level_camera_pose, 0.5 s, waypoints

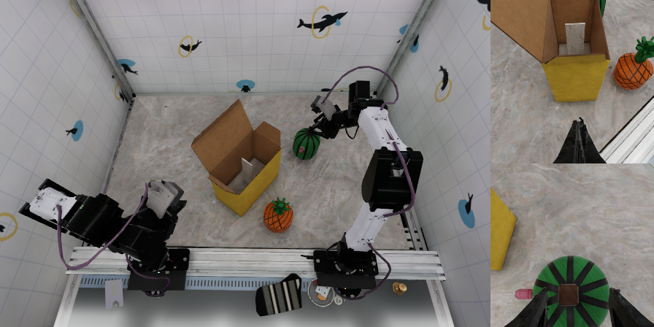R 221 770 595, -60 71 36, 52 1 85, 45. L -183 645 255, 54 58 61, 75 0 -66, 0. Camera 946, -3 87 50, 100 3 0
R555692399440571536552501585045 L454661314554558561575500434000

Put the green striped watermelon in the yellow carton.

R553697399441573535552502585046 L454661314554558561575499434000
